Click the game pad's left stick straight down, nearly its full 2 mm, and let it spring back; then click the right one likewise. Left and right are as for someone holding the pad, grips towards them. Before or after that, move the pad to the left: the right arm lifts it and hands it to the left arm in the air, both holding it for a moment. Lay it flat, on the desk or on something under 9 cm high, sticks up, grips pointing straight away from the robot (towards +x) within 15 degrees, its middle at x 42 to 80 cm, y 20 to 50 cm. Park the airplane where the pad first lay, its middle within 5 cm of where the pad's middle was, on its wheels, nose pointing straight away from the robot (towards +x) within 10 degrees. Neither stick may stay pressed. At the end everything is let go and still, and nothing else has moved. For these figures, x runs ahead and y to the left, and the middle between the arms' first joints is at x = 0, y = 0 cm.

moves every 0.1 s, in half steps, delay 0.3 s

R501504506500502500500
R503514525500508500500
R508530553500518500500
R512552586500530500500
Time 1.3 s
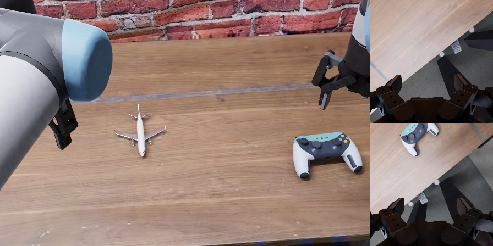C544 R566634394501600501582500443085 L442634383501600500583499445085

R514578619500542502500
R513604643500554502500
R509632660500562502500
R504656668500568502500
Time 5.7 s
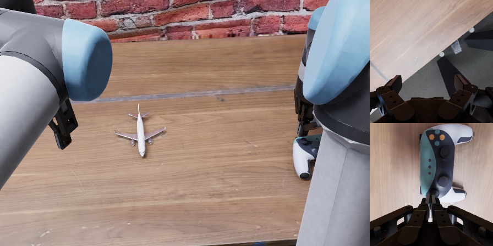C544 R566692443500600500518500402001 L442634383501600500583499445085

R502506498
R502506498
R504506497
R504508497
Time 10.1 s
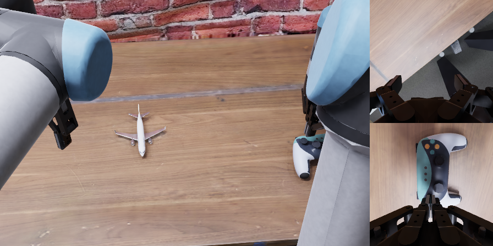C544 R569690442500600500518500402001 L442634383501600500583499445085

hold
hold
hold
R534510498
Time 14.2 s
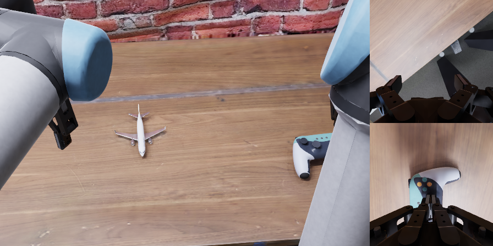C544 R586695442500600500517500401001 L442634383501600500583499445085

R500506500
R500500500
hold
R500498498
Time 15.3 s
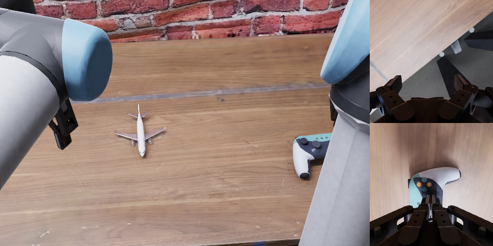C544 R586695442500600500517500401001 L442634383501600500583499445085

R502488502502500500540 L506502503500496500500
R502480502502500500540 L513502508498494500500
R496476503503500492540 L523506513498488502500
R490472503504500484540 L532506518496484502500
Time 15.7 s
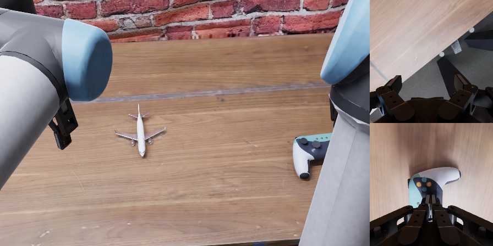C544 R586695441500600499517499401001 L442634383501600500583499445085

R490476503504500484540 L528504516498486502500
R492480503505500474540 L532504518498482502500
R494488503506500466540 L534504520496478503500
R496492503506500470540 L528504517498482502500
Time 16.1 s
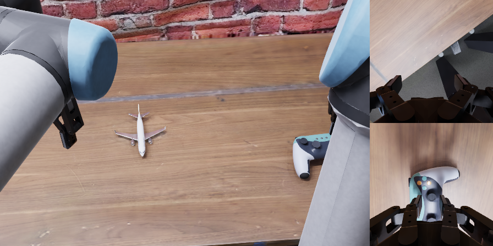C544 R585694441503600500517500401035 L444634384501600499586499448085

R496494503506500466530 L532504520496480503500
R496496502509500463516 L534504520496478503500
R498498502506500468500 L528502517498482502500
R498498502506500464500 L530504520496480502500
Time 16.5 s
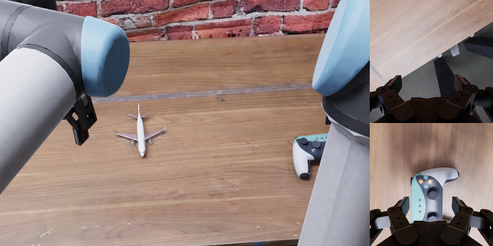C544 R585692442514599502517499401075 L447635386500600497590499455085

R496498502507500461500 L534504520496478502500
R498498502506500468500 L528502517496482502500
R496498502506500464500 L532504520496478502500
R496500500509500461500 L534504520496476502500
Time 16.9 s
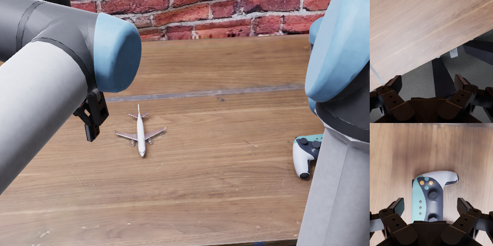C544 R584692442528596504517500401085 L451636388499600495593499463085

R496500500506500468500 L528502517496480502500
R496500500505500476500 L532504518496478502500
R494500501504500486500 L536504520496478502500
R496500502501500494500 L530504516496482502500
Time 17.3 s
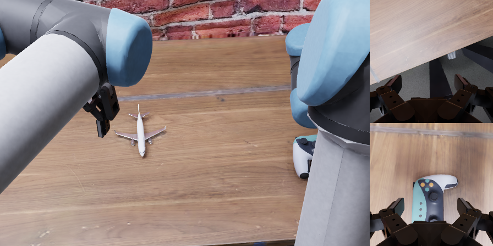C544 R584692442542590507517500401085 L454637390499600493596499472085

R494502501 L532504518496480502500
R494502501 L536504518496478500500
R494502501 L528502516496482500500
R494500501 L532504518496478500500
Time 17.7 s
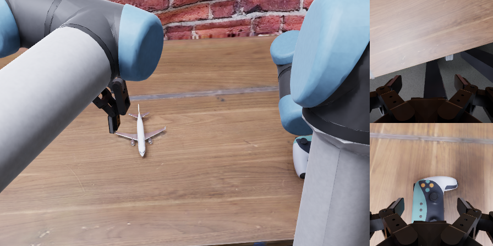C544 R583692442549587508517500401085 L457638392499600491598500480085

R494500501 L536504520494476499500
R496500502 L530504518496482500500
R494500503 L534504520496480500500
R494500503 L536504520496478500500
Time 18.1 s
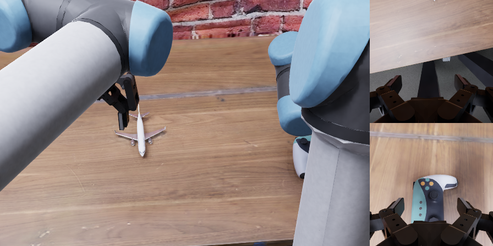C544 R582692442549587508517500401085 L461639394499599489599500489085

R496500503 L530502518496482500500
R494500503 L534504520496478500500
R494500503 L536504520496476500500
R496500503 L530502518496482500500
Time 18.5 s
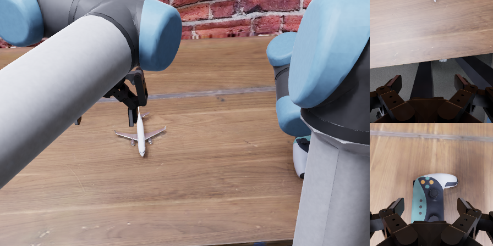C544 R582693442549587508517500401085 L464639396500599487600500498085

R494500503 L534504520496480500500
R494500503 L536504520494478499500
R496500503 L530504518496482500500
R496500503 L534504520496478500500
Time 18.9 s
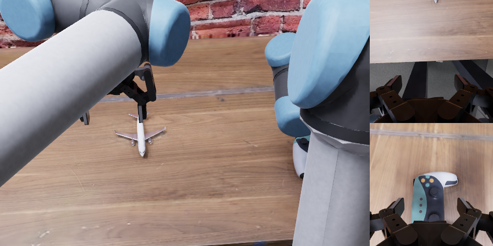C544 R581693442549587508517500401085 L468640398501599485600500507085

R496502503 L536504520496476500500
R496500503 L530502518496482500500
R496500503 L534504520496480498500
R494500503 L538504521496478498500
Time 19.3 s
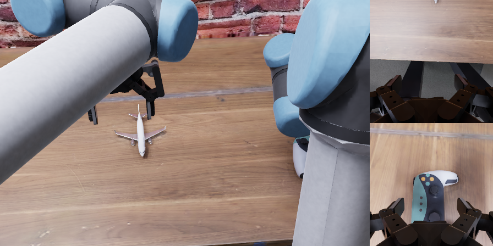C544 R580693442549587508517500401085 L471641399503598483599500515085

R496500503 L532504518496482498500
R496502503 L534504520496478498500
R495502505 L538504521494476497500
R495502505 L530504518496480498500
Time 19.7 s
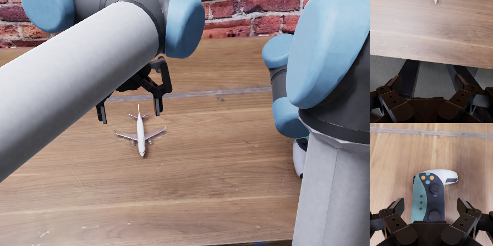C544 R580694442549587508517500401085 L475642401505598481597500524085

R495502505 L534504520496478498500
R495502505 L538504521496478498500
R496500503 L530504518496482498500
R496500503 L534504520496480498500
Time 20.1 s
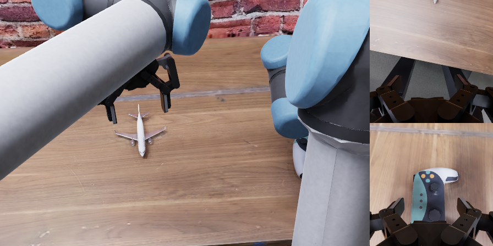C544 R579694442549587508517499401085 L478643403507598480594500533085

R495502505 L538504521496478498500
R498502504 L532504518496482498500
R498502504 L534504520496480498500
R497502506 L538504521496478498500
